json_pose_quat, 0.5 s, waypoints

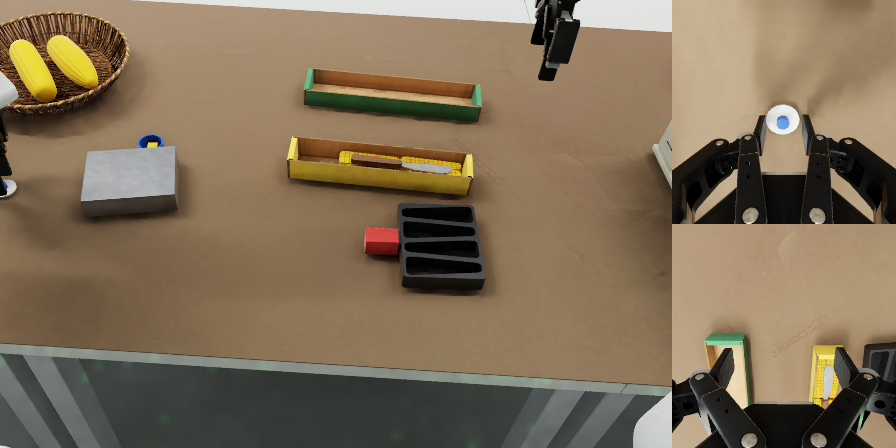R 570 -312 175, -1 -1 -100, -100 6 1, 87. L 427 460 25, -2 1 -100, -99 -17 2, 40. Camera -246 -17 721, 66 -1 -75, 3 -100 4
{"right": {"position": [0.570, -0.312, 0.175], "rotation": [0.005, 0.685, -0.729, -0.001], "gripper": 0.087}, "left": {"position": [0.427, 0.460, 0.025], "rotation": [0.003, 0.764, -0.645, -0.012], "gripper": 0.040}}

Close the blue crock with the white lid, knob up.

{"right": {"gripper": 0.088}, "left": {"position": [0.430, 0.457, 0.020], "rotation": [0.000, 0.766, -0.643, -0.001], "gripper": 0.000}}
